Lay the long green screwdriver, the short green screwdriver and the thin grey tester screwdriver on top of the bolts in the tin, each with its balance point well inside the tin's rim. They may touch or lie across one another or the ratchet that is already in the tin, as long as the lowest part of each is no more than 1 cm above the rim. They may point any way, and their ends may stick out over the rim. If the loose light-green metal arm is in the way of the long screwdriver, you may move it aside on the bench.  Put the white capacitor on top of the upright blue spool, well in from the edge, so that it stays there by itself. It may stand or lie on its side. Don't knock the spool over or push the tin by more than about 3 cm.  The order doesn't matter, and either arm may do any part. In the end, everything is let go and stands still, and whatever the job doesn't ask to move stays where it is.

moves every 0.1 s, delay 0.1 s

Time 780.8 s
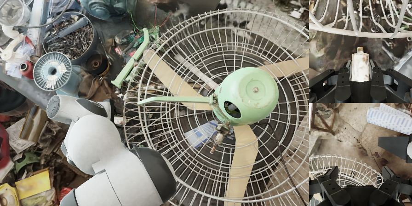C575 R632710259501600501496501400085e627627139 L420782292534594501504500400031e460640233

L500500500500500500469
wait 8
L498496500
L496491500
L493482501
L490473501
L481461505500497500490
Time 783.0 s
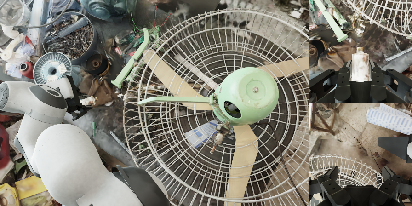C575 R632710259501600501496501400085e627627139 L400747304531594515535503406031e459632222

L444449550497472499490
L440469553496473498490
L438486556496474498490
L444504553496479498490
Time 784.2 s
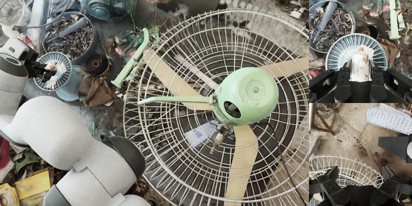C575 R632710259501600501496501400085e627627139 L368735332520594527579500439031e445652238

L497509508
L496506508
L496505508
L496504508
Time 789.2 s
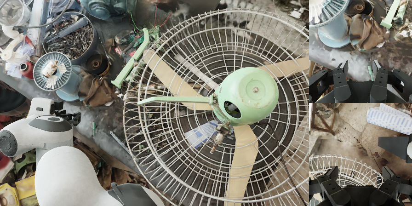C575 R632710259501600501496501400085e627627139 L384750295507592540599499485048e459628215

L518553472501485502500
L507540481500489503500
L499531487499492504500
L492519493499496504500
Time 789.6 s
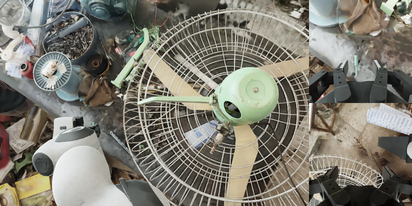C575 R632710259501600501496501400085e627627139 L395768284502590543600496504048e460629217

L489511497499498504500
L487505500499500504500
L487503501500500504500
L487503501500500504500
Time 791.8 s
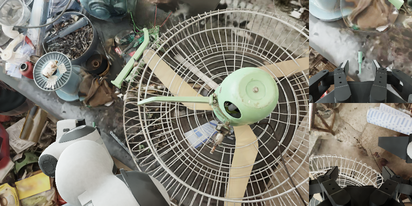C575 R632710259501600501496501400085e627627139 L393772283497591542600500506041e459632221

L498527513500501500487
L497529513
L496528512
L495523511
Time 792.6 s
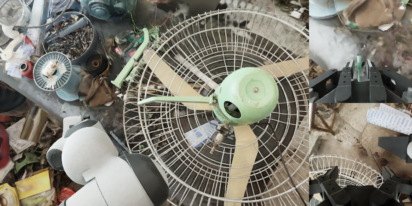C575 R632710259501600501496501400085e627627139 L393781287497591541600501506023e457638230

L498506505
L498504504
L499504504
L499503504
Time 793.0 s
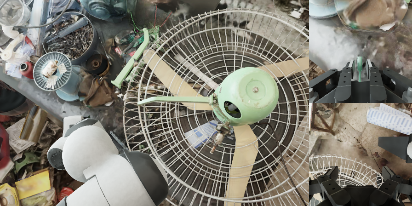C575 R632710259501600501496501400085e627627139 L393782288496591541600501506023e457639231

L499503503
L499503502
L500502501
hold
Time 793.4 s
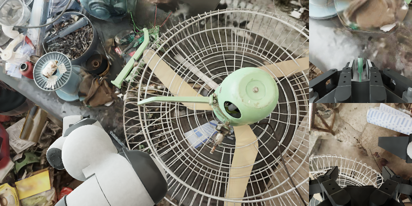C575 R632710259501600501496501400085e627627139 L392783288497591542600500506023e456639231

hold
L501499500500500500476
L501499500500500500476
L501499500500500500479
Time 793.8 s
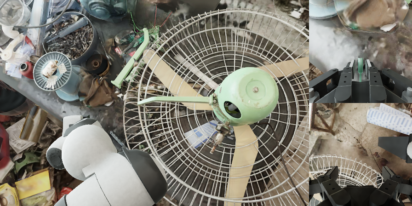C575 R632710259501600501496501400085e627627139 L392783288498591542600500506016e456640231

L501498499500500500488
L501498499500500500491
L501498499500500500491
L501498499500500500491
L501498499
L501498499
L501498499
L501498499
L501498499
L501498499
L501498499
L501498499
L501498499
L501499499
L501499498
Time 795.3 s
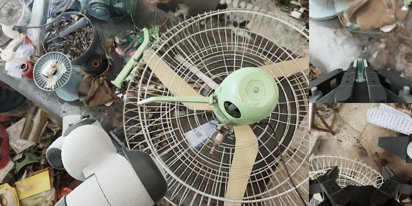C575 R632710259501600501496501400085e627627139 L392783289498591542600500506009e456639231

L501500498
L501500498
hold
hold
hold
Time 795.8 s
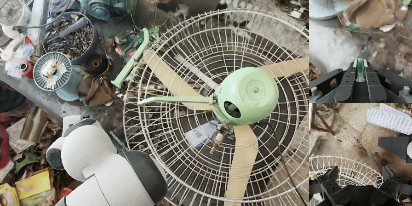C575 R632710259501600501496501400085e627627139 L393783288498591542600500506009e456639231

hold
L500495499
L500490497
L501480499
L501471501500497500491
L505463517501491501491
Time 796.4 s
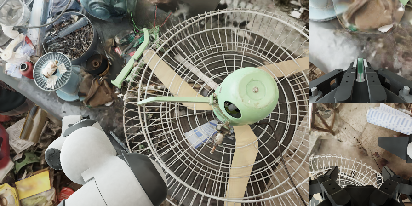C575 R632710259501600501496501400085e627627139 L393780288498591542600500504009e457637229

L510458533502486502491
L516458555503481504491
L520461571503477505491
L518467582503475506491
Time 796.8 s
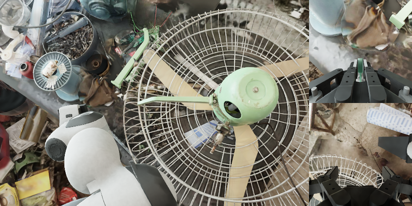C575 R632710259501600501496501400085e627627139 L395768297491590544599502516009e462633225

L511480565502481504491
L504487563502481505491
L494496544501484504491
L489496554501481505491
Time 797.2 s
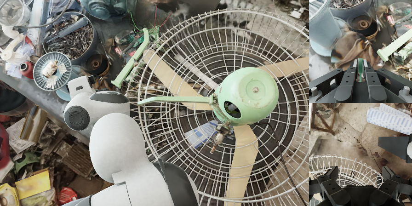C575 R632710259501600501496501400085e627627139 L403758317481588544594504533009e470634228

L489499546501485505491
L491496564501482506491
L489497577501481506491
L486497591501479506491
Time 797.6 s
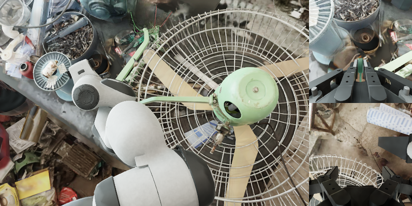C575 R632710259501600501496501400085e627627139 L402756327473587542589506545009e477639234

L480500596501481507491
L475505595501482507491
L468511588501485507491
L463515581502486506491
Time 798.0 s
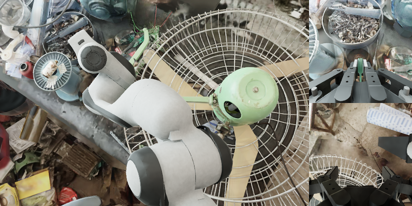C575 R632710259501600501496501400085e627627139 L400752349465586538579505561009e488653246

L457519573504489504491
L452522566505490502491
L452526555505493501491
L455529548506495500491
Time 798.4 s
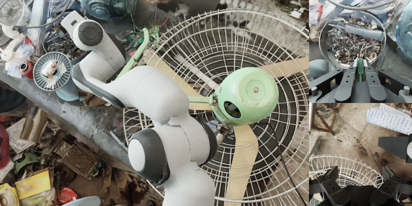C575 R632710259501600501496501400085e627627139 L388754369458583536570505571009e481673257

L467534539505497500491
L478538533505499499491
L490538527503500499491
L499536523
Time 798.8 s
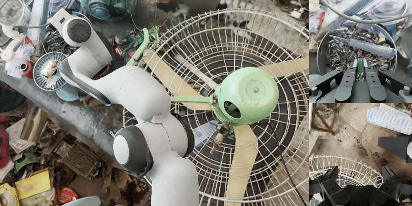C575 R632710259501600501496501400085e627627139 L375760376456581538567502574009e470686261

L503530519
L505525517
L505520515
L504517513
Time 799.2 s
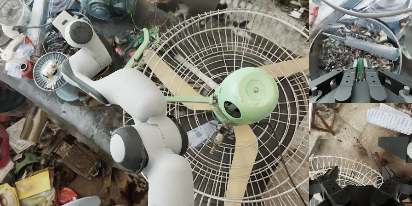C575 R632710259501600501496501400085e627627139 L374766378456581538567502574009e466692261

L504514511
L504513510
L504511510
L505511510
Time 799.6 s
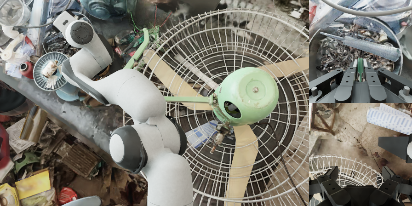C575 R632710259501600501496501400085e627627139 L374768379456581538567502574009e465694261

L505510509
L505511509
L505509508
L504506507
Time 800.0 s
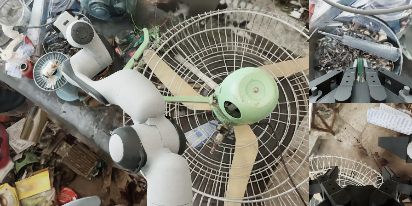C575 R632710259501600501496501400085e627627139 L374770380456581538567501574009e464696261

L503501506
L502498504
L500496501
L499497499
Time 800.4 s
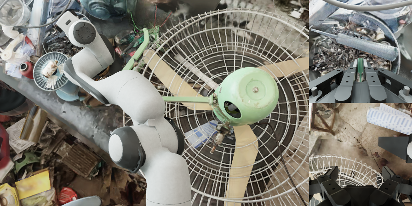C575 R632710259501600501496501400085e627627139 L375771381457581539567500574009e463698261

L499498498
L500499498
L500499498
L501499498
L501499498
L501499498
L501499498
L501499498
L501499498
L501499498
L501499498500500500514
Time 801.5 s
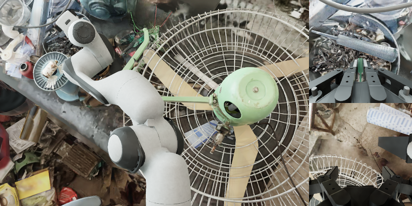C575 R632710259501600501496501400085e627627139 L375771382457581539567500574009e463698261

L501499498500500500512
L501500498500500500512
L500500499500500500505
hold
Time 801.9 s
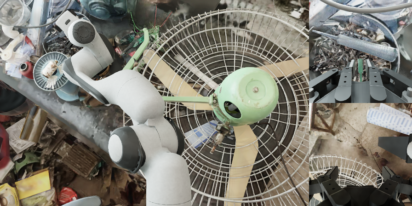C575 R632710259501600501496501400085e627627139 L375770381457581539567500574021e463698261

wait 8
L503495499
L505491496
L512481494
L518474492500501500500
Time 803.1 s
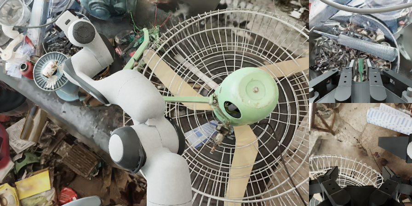C575 R632710259501600501496501400085e627627139 L376769381456581539567500574021e464696261

L530470495498504499500
L540468498496507498500
L545477489495511497500
L547487479494514496500
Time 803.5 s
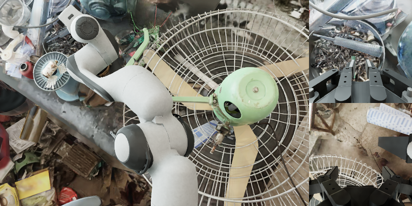C575 R632710259501600501496501400085e627627139 L384761382458581541571501570021e471688261

L546505464493517494500
L545516454493520493500
L536527456494521493500
L528533462494520493500
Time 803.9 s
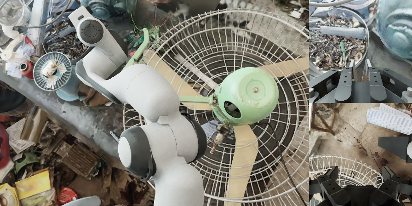C575 R632710259501600501496501400085e627627139 L397762375469585542583503556021e476676258

L515528473496516494500
L504522483498512495500
L497510491500507497500
L495503496501503498500
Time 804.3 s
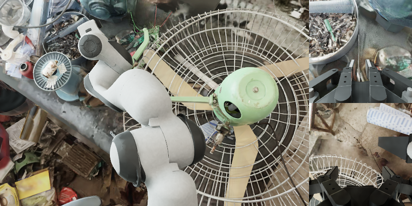C575 R632710259501600501496501400085e627627139 L403772367481590540591501541021e474669256

L496498499
L497497501
L497497501
L496498500
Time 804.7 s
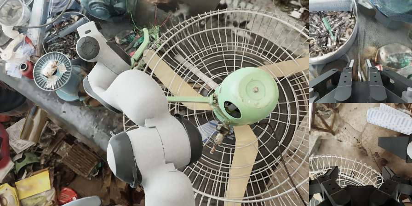C575 R632710259501600501496501400085e627627139 L403772367482590540592501539021e473669256

L495498500
L496499500
L498499500
hold
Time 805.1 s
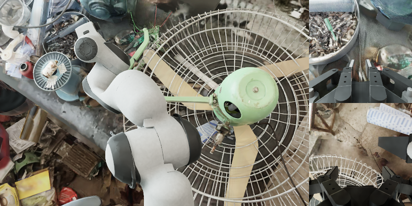C575 R632710259501600501496501400085e627627139 L402772367483589541592500539021e472669256

hold
hold
hold
hold
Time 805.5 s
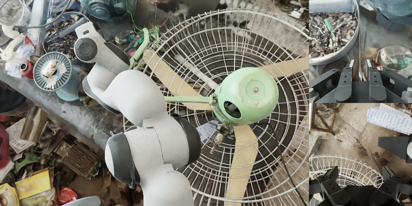C575 R632710259501600501496501400085e627627139 L402772367483589542592499540021e472669256

hold
L498506503500500501494
L497513507500499501494
L495520511500499501495
L493527515
L491528517
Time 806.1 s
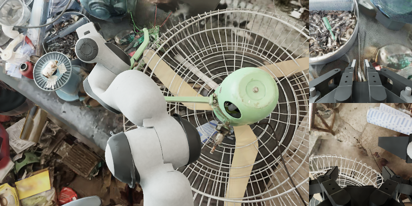C575 R632710259501600501496501400085e627627139 L403773367483590541592499539015e472670256

L490526519
L491522518
L492517518
L493514516
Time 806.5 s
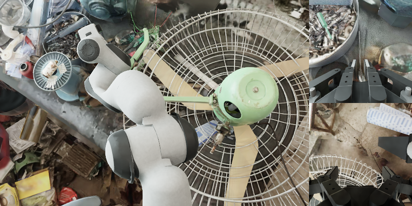C575 R632710259501600501496501400085e627627139 L401779368483590541592500539015e470675258

L494512515
L495509513
L496508511
L497507510
